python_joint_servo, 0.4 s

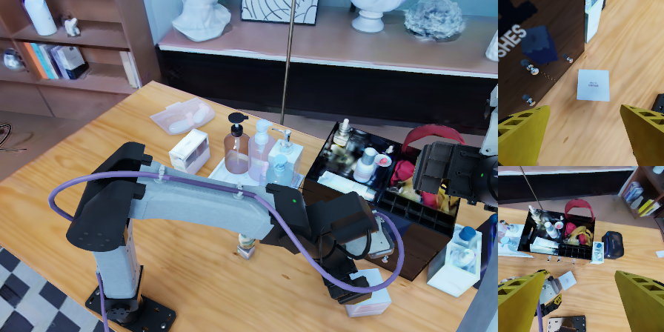R joints -12 73 110 -84 -6 -12, 260 -272 391, 70 -5 -71, 0 -100 7, 93. L joints -63 101 77 -30 -3 -5, 217 -175 141, 32 -51 -80, -84 -54 0, 92. Camera -110 -101 705, 63 27 -72, 40 -92 0
right.servo_j([-0.216, 1.266, 1.922, -1.458, -0.102, -0.213])
right.gripper.move(0.093)
left.servo_j([-1.101, 1.760, 1.352, -0.524, -0.058, -0.081])
left.gripper.move(0.092)

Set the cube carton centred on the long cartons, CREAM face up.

left.servo_j([-1.130, 1.910, 1.388, -0.374, -0.032, -0.045])
left.gripper.move(0.093)
